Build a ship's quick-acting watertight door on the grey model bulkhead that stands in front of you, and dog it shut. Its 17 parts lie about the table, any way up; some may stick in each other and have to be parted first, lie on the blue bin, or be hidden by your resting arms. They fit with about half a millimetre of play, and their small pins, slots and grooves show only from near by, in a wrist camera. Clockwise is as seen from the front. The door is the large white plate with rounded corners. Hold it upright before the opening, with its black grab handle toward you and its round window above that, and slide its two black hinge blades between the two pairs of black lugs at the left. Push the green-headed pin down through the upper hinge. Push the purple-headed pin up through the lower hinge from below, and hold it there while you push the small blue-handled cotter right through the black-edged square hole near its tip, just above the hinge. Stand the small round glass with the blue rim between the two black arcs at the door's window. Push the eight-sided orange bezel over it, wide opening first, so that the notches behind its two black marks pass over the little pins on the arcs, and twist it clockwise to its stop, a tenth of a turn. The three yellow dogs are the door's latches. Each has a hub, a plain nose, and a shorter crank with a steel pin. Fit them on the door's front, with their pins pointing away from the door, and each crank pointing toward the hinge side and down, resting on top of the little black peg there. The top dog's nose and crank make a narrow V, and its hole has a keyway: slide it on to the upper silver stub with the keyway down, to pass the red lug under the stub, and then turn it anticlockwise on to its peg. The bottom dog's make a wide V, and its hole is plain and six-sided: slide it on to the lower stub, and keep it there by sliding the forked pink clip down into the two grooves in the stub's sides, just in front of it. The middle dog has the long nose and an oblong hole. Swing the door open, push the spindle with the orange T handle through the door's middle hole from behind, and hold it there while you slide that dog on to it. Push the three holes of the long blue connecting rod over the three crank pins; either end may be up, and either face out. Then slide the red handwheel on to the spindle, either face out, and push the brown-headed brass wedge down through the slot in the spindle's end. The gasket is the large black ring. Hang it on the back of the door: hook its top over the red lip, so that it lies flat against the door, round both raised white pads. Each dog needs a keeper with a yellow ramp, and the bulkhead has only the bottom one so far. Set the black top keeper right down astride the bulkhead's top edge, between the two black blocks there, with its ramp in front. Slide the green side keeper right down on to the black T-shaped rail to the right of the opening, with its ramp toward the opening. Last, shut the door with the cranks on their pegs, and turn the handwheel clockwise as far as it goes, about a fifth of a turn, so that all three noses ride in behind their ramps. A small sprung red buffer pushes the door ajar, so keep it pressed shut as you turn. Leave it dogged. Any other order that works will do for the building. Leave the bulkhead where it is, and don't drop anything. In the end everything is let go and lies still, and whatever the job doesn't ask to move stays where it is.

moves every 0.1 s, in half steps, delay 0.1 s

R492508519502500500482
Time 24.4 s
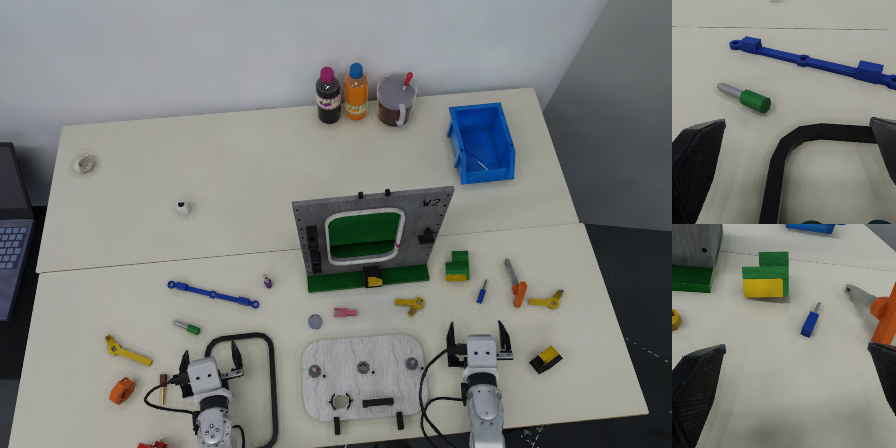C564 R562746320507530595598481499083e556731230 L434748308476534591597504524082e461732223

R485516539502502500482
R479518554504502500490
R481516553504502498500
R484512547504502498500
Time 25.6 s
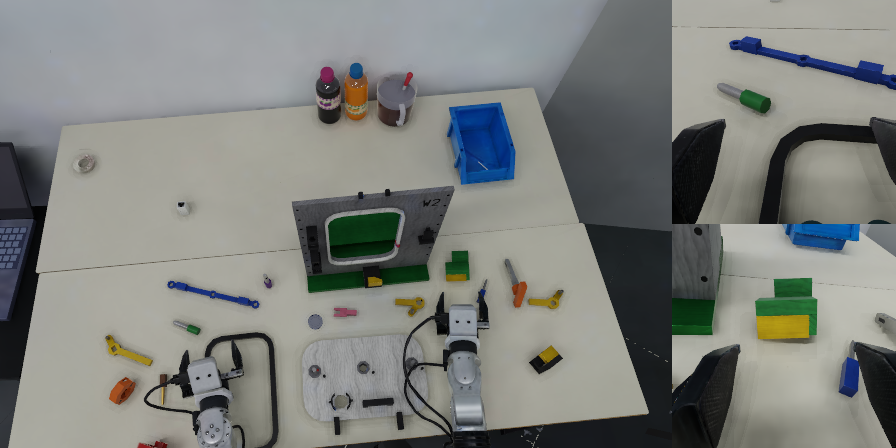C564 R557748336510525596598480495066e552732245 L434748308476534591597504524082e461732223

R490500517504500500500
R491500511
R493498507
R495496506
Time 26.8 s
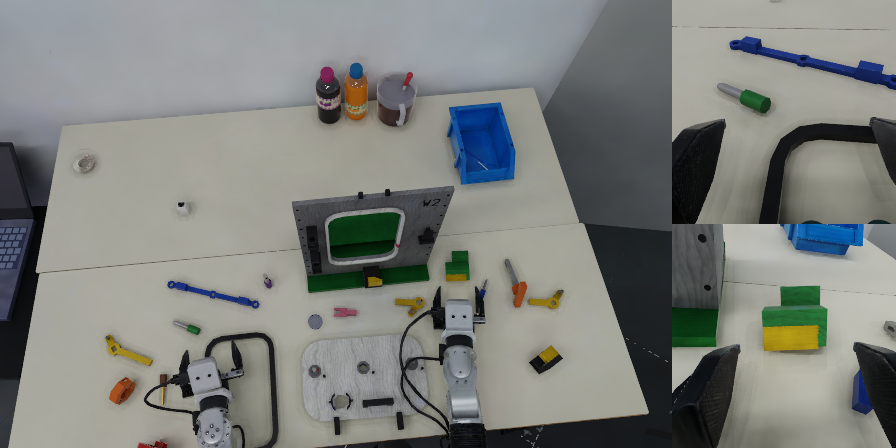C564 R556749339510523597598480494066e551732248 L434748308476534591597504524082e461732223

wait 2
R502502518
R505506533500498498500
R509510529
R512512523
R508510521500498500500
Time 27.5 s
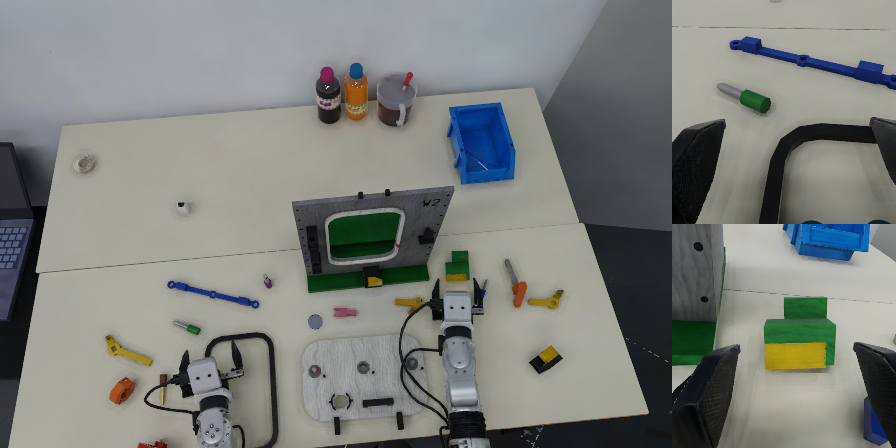C564 R556749344509523597598480495066e551731253 L434748308476534591597504524082e461732223

R508506523
R511506517
R509504517
R509504511
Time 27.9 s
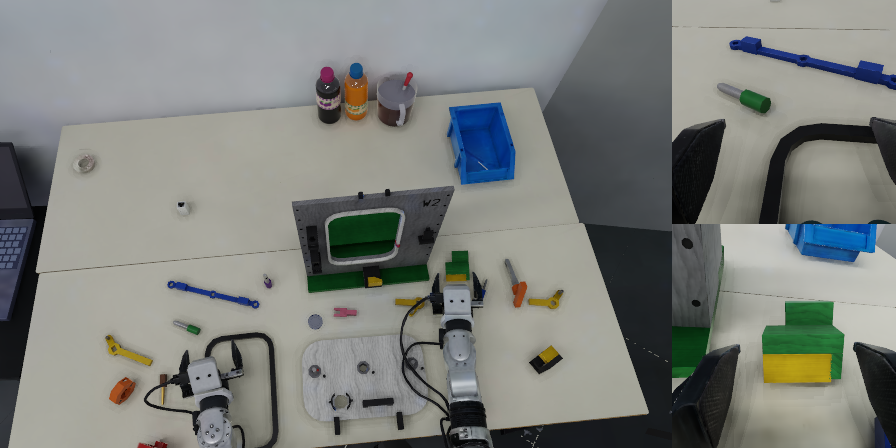C564 R556750347508522597598479497066e552729256 L434748308476534591597504524082e461732223

R507504513
R509502515
R507500513
R507500507
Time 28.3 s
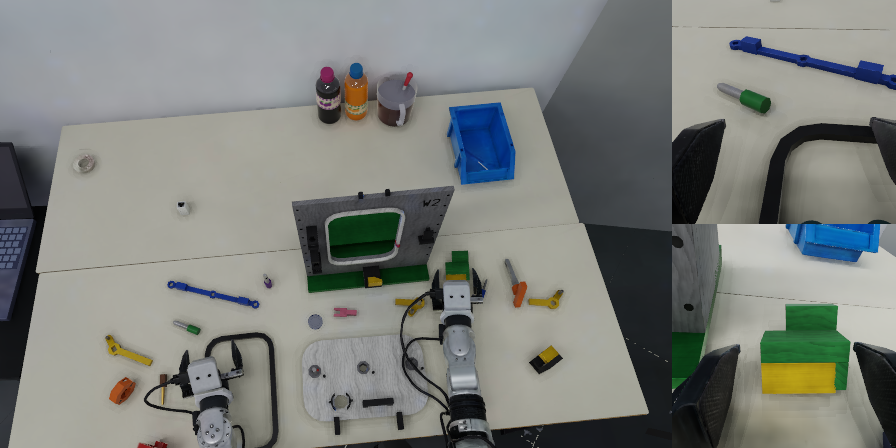C564 R557751349508522597598479497066e551728258 L434748308476534591597504524082e461732223

R506498503
R506496503
R506494503
R506494503
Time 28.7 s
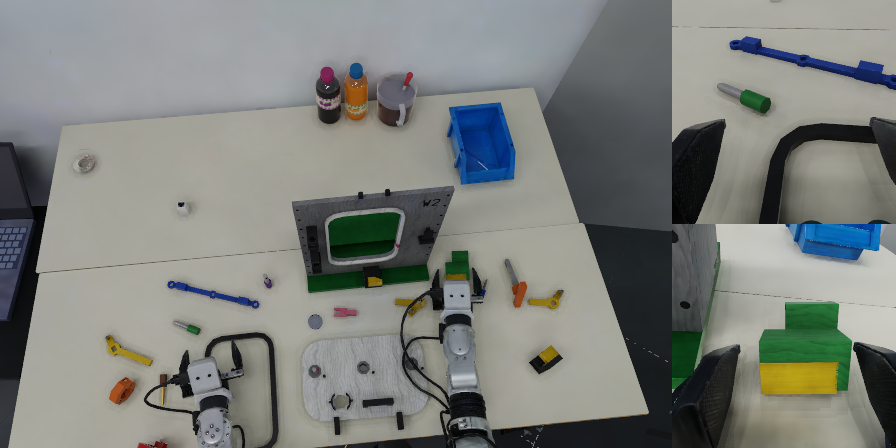C564 R557751350508523597598479497066e552728259 L434748308476534591597504524082e461732223

R504496502
R502498502
hold
hold
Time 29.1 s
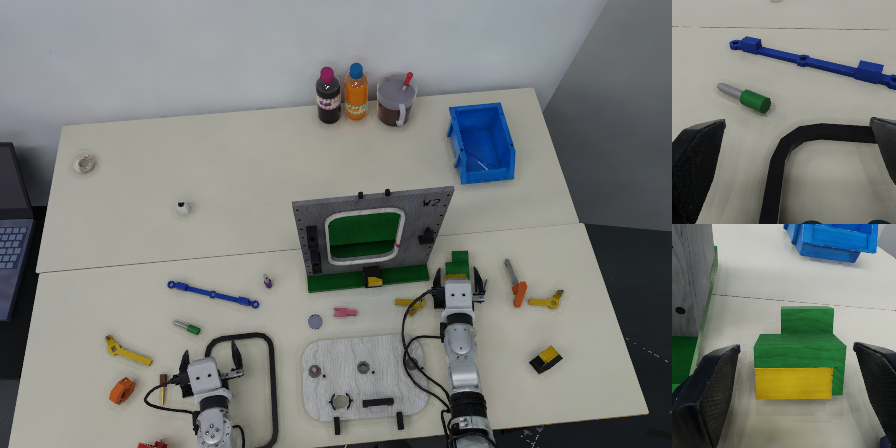C564 R557751350508522597598479496066e552728259 L434748308476534591597504524082e461732223

hold
R500500500500500500470
R500500500500500500470
R500500500500500500483
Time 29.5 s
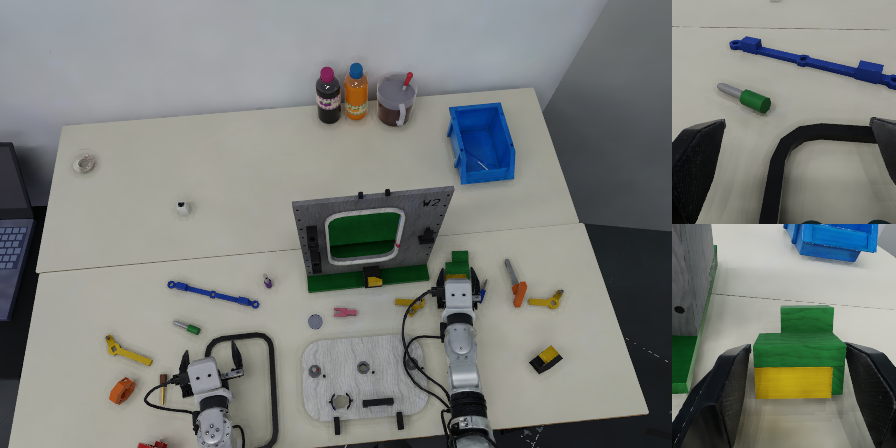C564 R557751350508522597598479496048e552728259 L434748308476534591597504524082e461732223

R500500500500500500489
R500500500500500500489
R500500498500500500488
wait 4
R500480500
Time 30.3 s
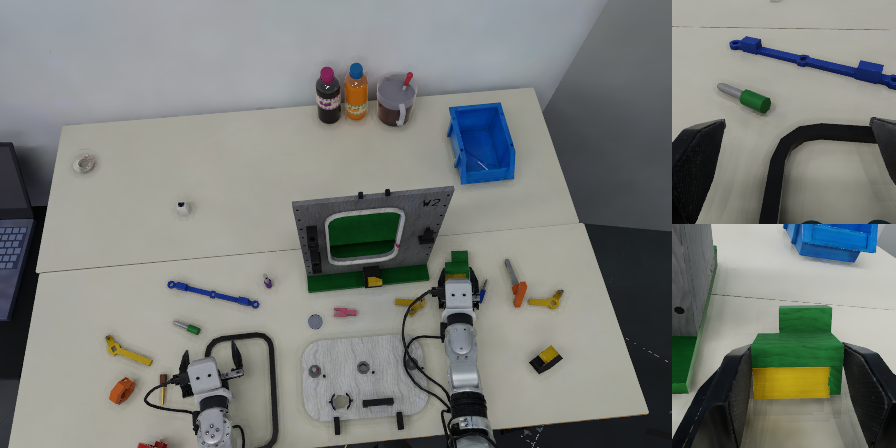C564 R557751350509522597598479496048e552728259 L434748308476534591597504524082e461732223

R500462500
R497456484500496500490
R495460465500494500490
R491474443502490498490
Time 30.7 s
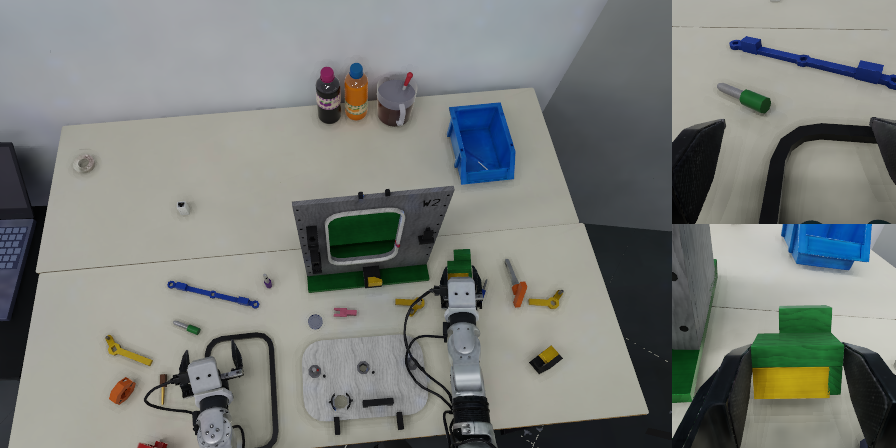C564 R558746348508523597598479497048e553729256 L434748308476534591597504524082e461732223

R486480432504488498490
R484486428504488500490
R482486426504488500490
R483488424504486502490
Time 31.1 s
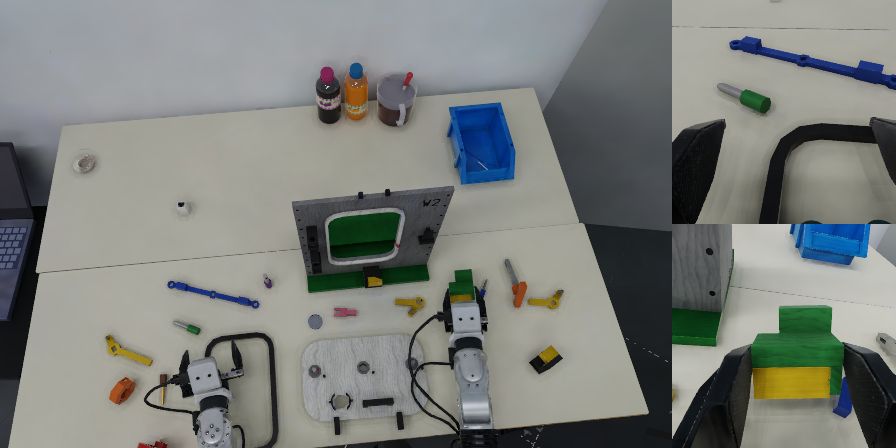C564 R557745334502523597598478503048e555732242 L434748308476534591597504524082e461732223

R483488422504486500490
R486488451504490502490
R488486455506492501490
R490494453504492500490
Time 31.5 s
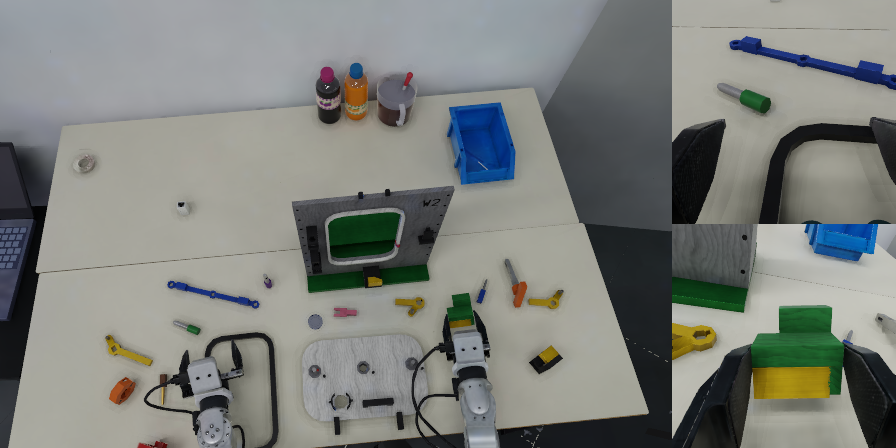C564 R555744323496523597597479509048e557731231 L434748308476534591597504524082e461732223

R493498445502492500490
R492494455504492502490
R493494463502494502490
R496496478
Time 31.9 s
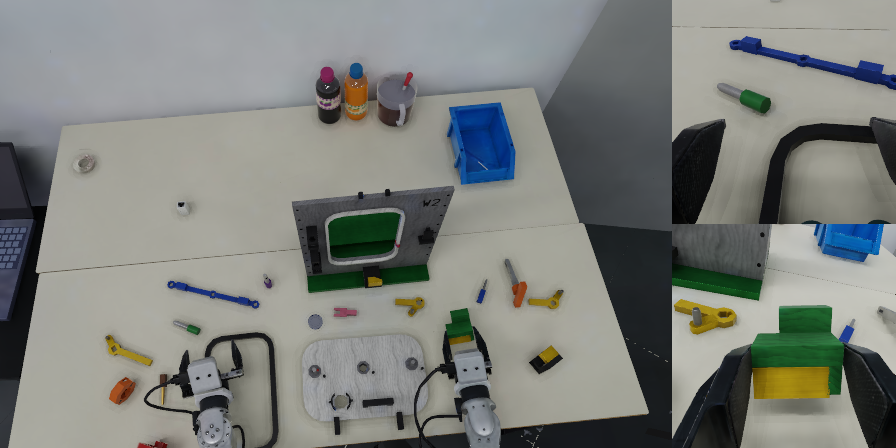C564 R554744315491522597597479513048e557730224 L434748308476534591597504524082e461732223

R497504486
R499514488
R501522486
R501526486
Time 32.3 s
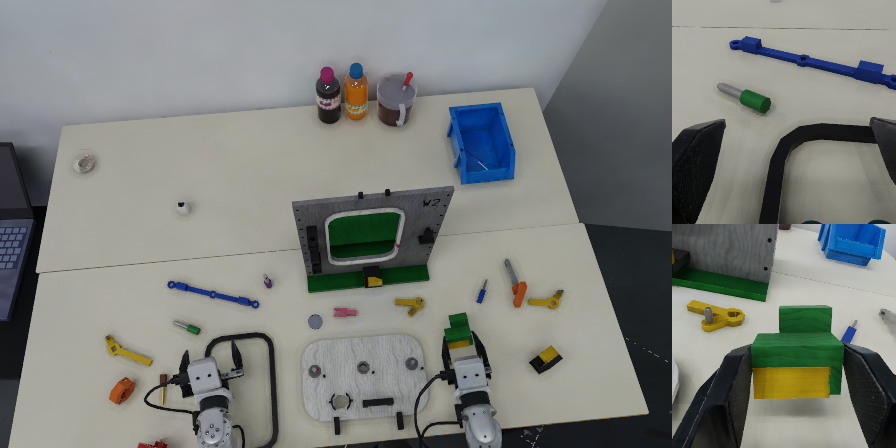C564 R553744313489521597597480515048e557729221 L434748308476534591597504524082e461732223

R503524486498500500490
R503524486
R503522486
R503516490
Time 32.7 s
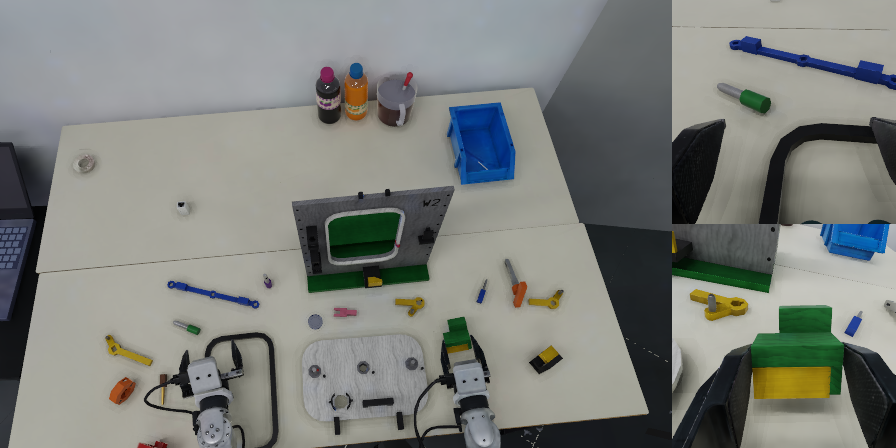C564 R553746312489520597597480515048e557729220 L434748308476534591597504524082e461732223

R503512492
R503510492
R503510492
R503510492
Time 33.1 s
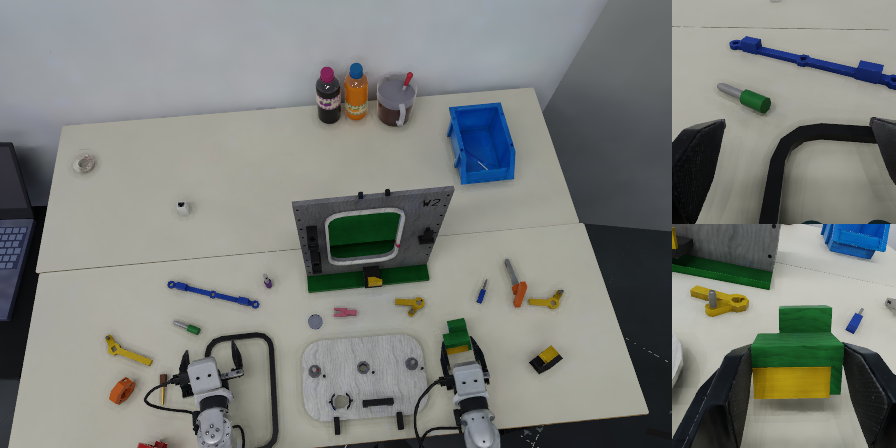C564 R553747311489521597597480515048e556729220 L434748308476534591597504524082e461732223

R503508494
R500504496
hold
hold
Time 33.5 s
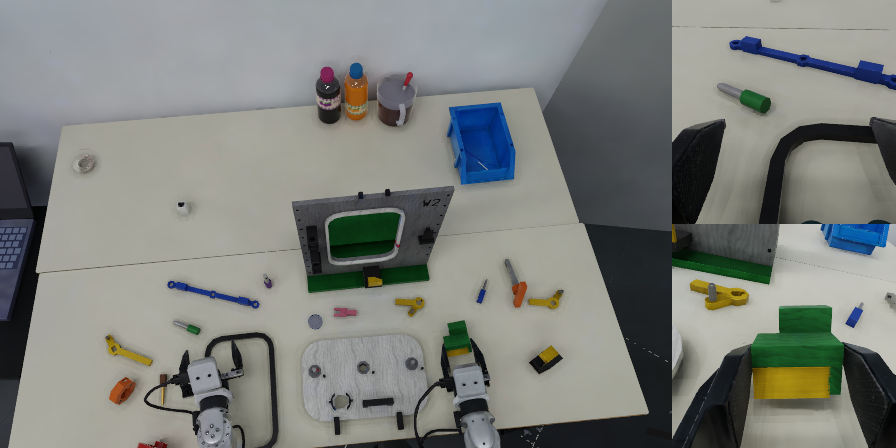C564 R553748311489522597597480515048e556728219 L434748308476534591597504524082e461732223

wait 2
R500506500
R500512500
R502512500
R502510502
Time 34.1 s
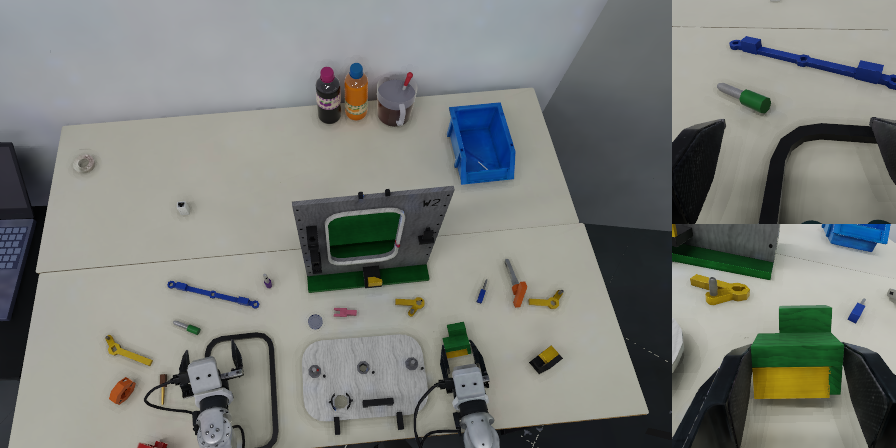C564 R553749310489522597597480515048e556728219 L434748308476534591597504524082e461732223

R502510502498500500490
R500510502
R500504502
hold
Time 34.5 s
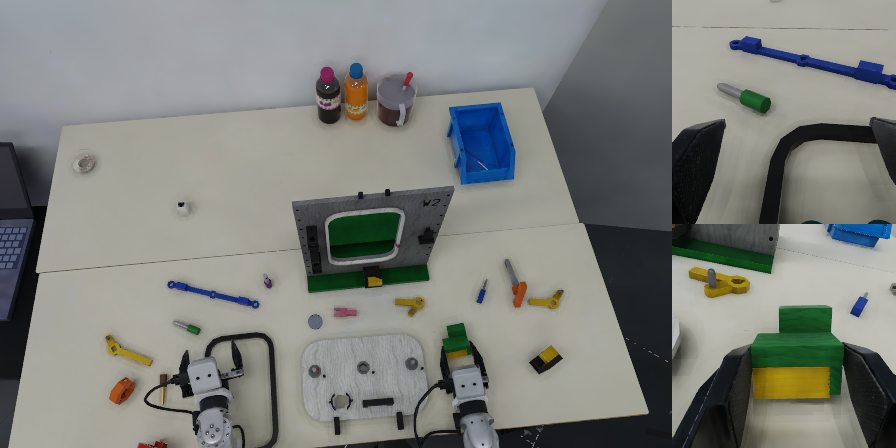C564 R553751310489523597597480515048e556729220 L434748308476534591597504524082e461732223

hold
hold
R500500502500500500519
R500500500500500500519
R500500498500500500514
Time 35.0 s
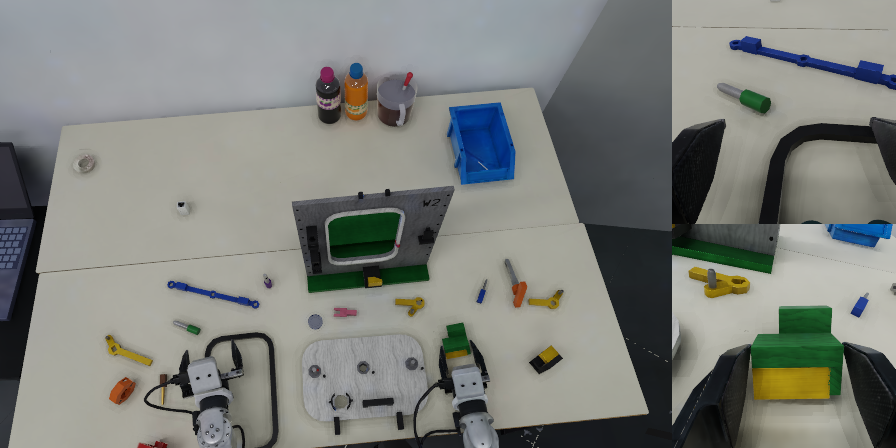C564 R553751310489522597597480516064e556729220 L434748308476534591597504524082e461732223

hold
R501498484
R502494474
R500488474
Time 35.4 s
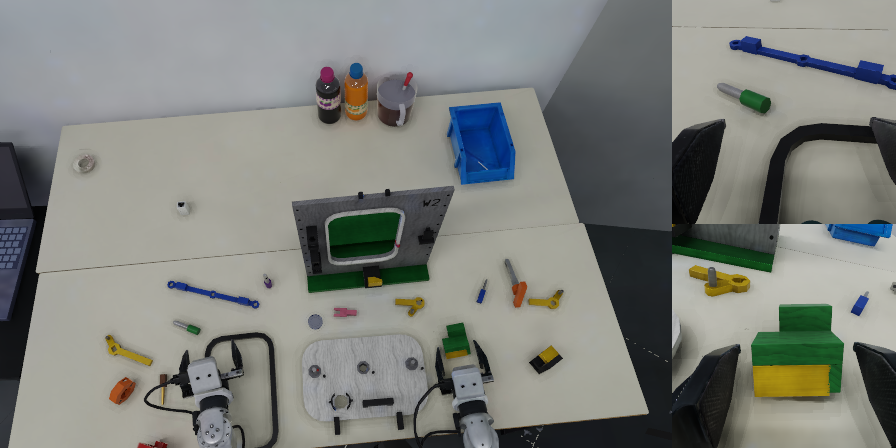C564 R553751309489523597597480515066e556728219 L434748308476534591597504524082e461732223

R499490484
R497488488
R499490486
R499490484
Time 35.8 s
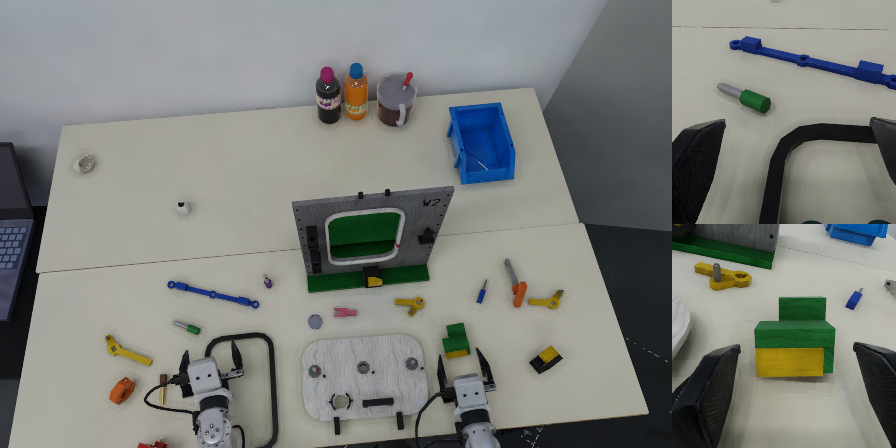C564 R554750306489523597597479515066e556727216 L434748308476534591597504524082e461732223

R499492484
R499492484
R499492486
R499494490
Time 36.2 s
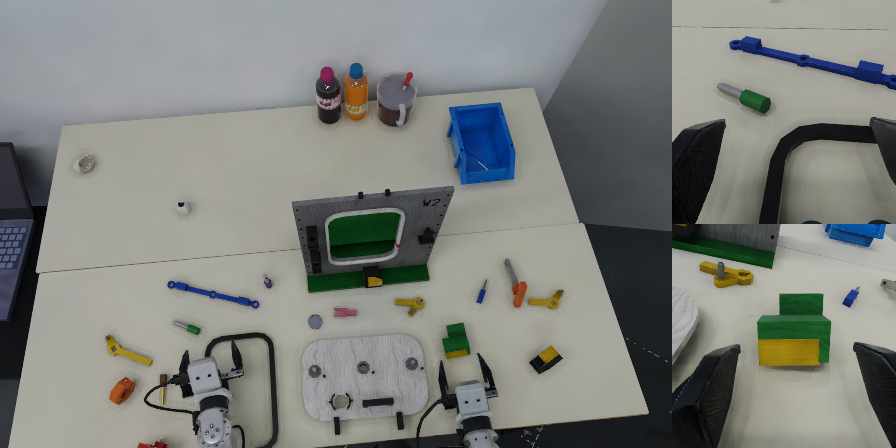C564 R554749303489523597596479516066e556726213 L434748308476534591597504524082e461732223

R498494496
R498496498
R498496498
hold
hold
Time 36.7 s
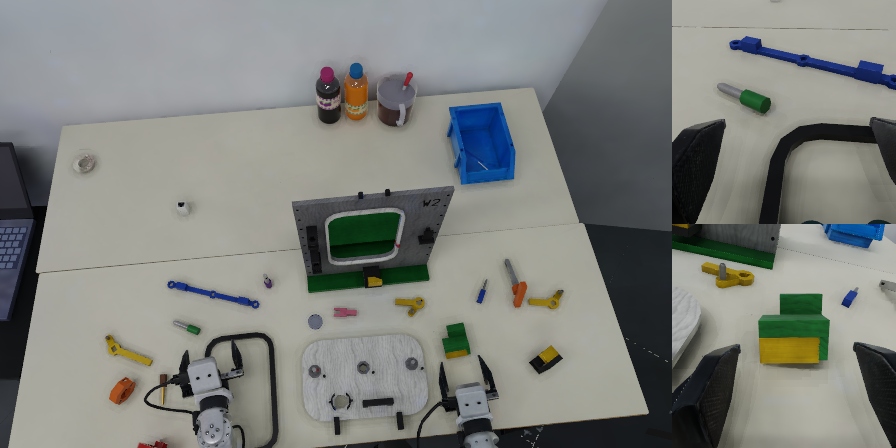C564 R554749303489522597596479516066e556725212 L434748308476534591597504524082e461732223

hold
hold
R496492500507488493500
R492484501514476483500
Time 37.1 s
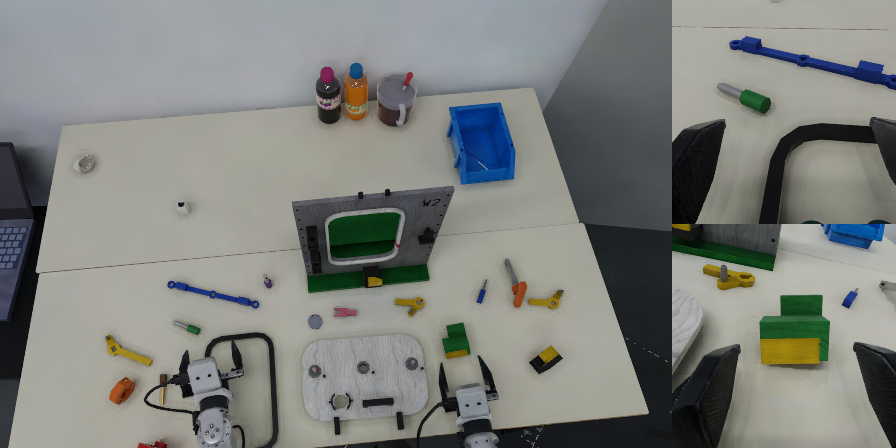C564 R553748302487521597596479517066e557725212 L434748308476534591597504524082e461732223

R492480499518468476500
R496480498518466474500
R494480495517466471500
R496480496517468469500
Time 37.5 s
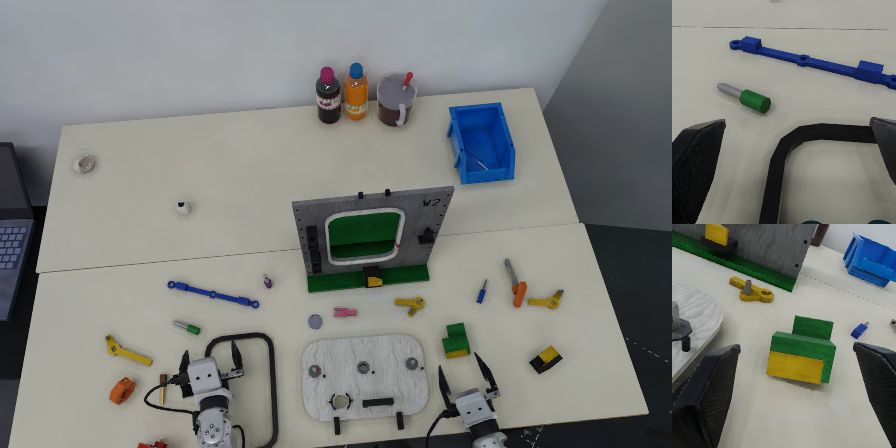C564 R552745302472514595589466531066e561724213 L434748308476534591597504524082e461732223

R495482493515470469500
R493482493515470469500
R493484493513468467500
R493486493513468467500
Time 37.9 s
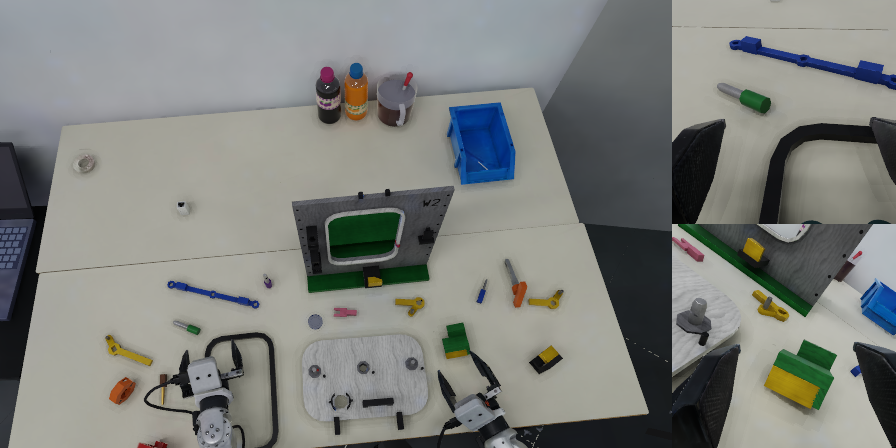C564 R549741300455512589573448544066e567722216 L434748308476534591597504524082e461732223

R493490491511468467500
R491492489511470467500
R491494489509470465500
R491496489509470465500
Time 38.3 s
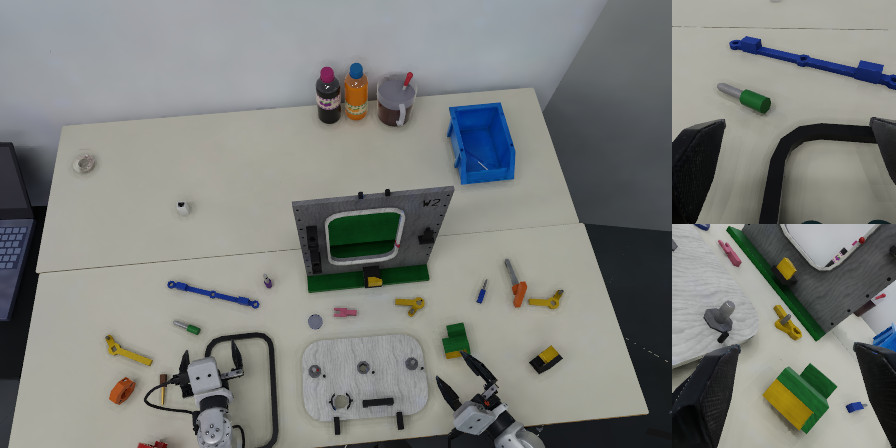C564 R546739298440517578551433553066e573719218 L434748308476534591597504524082e461732223

R493496491509470465500
R491496491511470467500
R493500489509470467500
R493502489509470465500
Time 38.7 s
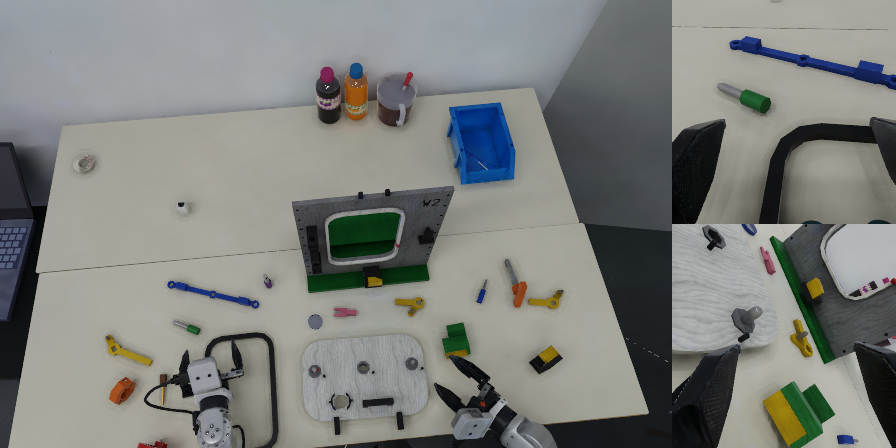C564 R543739295429526566526422558066e577716222 L434748308476534591597504524082e461732223

R495506490507472464500
R495506492509472465500
R499506492509472465500
R499508492509472463500
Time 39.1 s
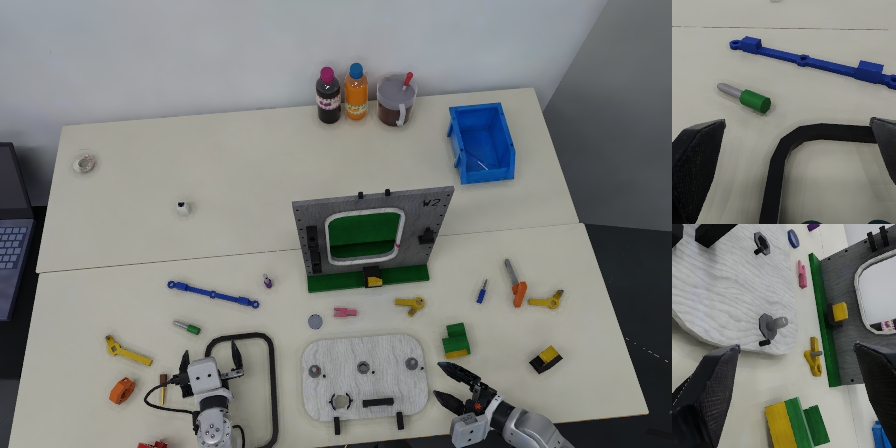C564 R540740292424538553498418557066e581714225 L434748308476534591597504524082e461732223

R501510492509472463500
R503512494509472463500
R507514495509472463500
R508514495509474463500
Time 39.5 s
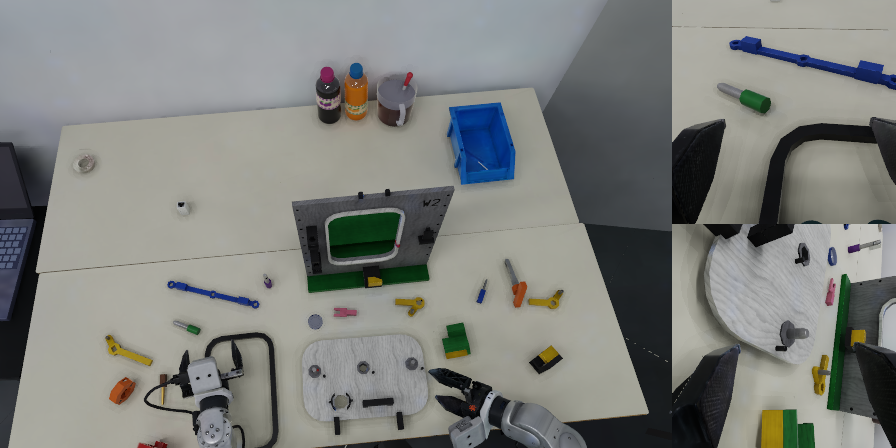C564 R539743290425552540471419550066e584711229 L434748308476534591597504524082e461732223

R510514499510474461500
R512514501511476461500
R516514505511476461500
R518514506511478461500
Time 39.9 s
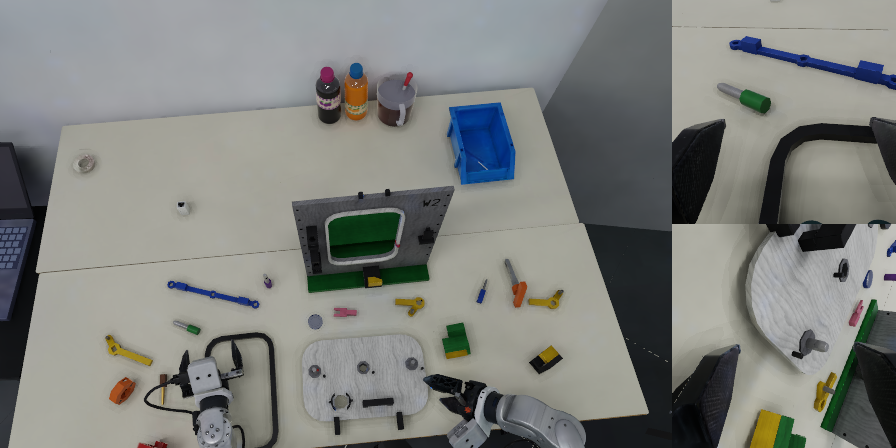C564 R540745288431566530445426539066e586709233 L434748308476534591597504524082e461732223

R521512510514478459500
R523510512514480459500
R526508518516480459500
R526506520516480459500
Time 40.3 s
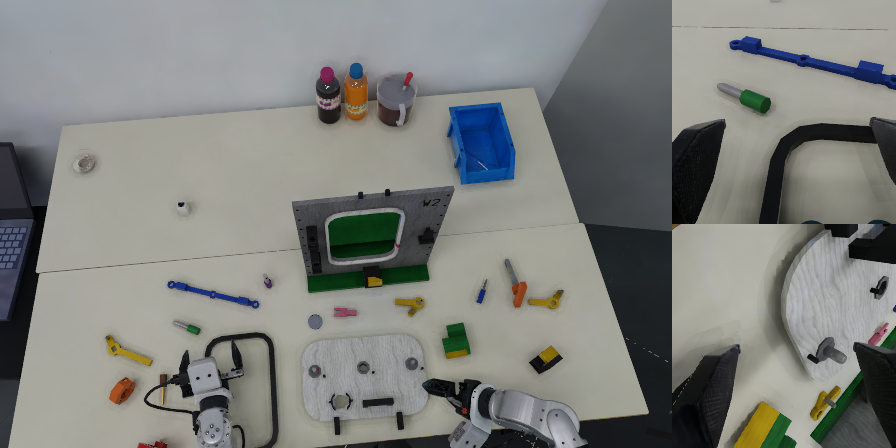C564 R542748288444579525425439524066e587707238 L434748308476534591597504524082e461732223

R528506525518482459500
R530504527518484459500
R531500531520484458500
R531496533522486458500
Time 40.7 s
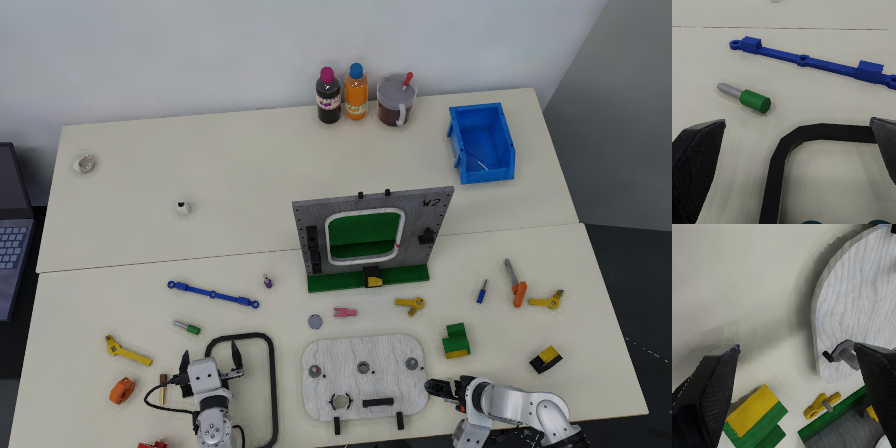C564 R545750290460588526410457508066e587705242 L434748308476534591597504524082e461732223

R531492537524486458500
R531488541524488458500
R530484547526490458500
R528480547526492458500
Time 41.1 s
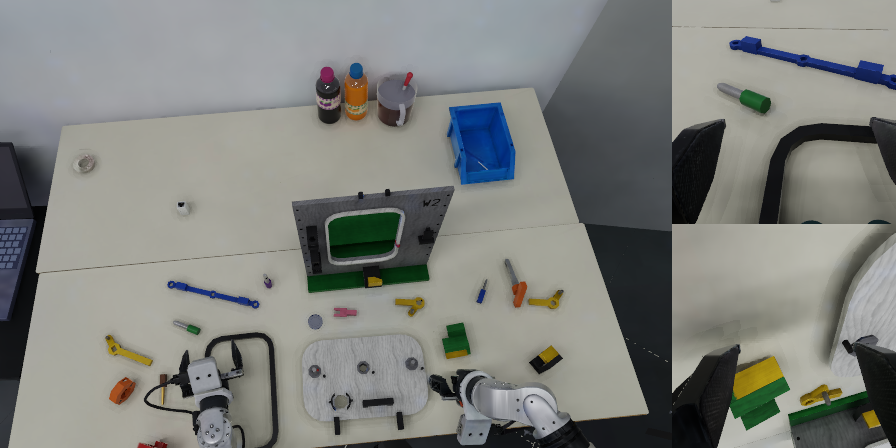C564 R548749294478592533402479493066e587704247 L434748308476534591597504524082e461732223

R528476549528494458500
R526470550528494458500
R524466550530496458500
R522462550530498460500
